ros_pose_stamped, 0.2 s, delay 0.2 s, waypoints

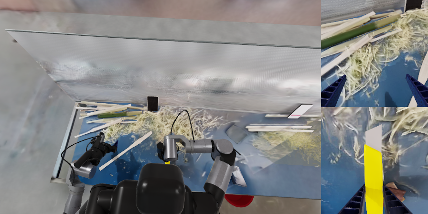R 239 -72 56, 0 -1 -100, -7 -100 1, 30. L 342 315 114, 77 -22 -59, -28 -96 -1, 103. Camera 75 -14 1197, 43 1 -90, 6 -100 2
right_pose: {position: {x: 0.2395, y: -0.0721, z: 0.0563}, orientation: {x: 0.999, y: -0.033, z: -0.001, w: 0.003}}
right_gripper: {position: 0.0297}
left_pose: {position: {x: 0.3421, y: 0.3152, z: 0.1141}, orientation: {x: 0.883, y: -0.130, z: 0.448, w: 0.060}}
left_gripper: {position: 0.1034}

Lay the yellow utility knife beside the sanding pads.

right_pose: {position: {x: 0.2051, y: -0.1742, z: 0.0563}, orientation: {x: 0.999, y: -0.033, z: 0.001, w: -0.002}}
right_gripper: {position: 0.0128}
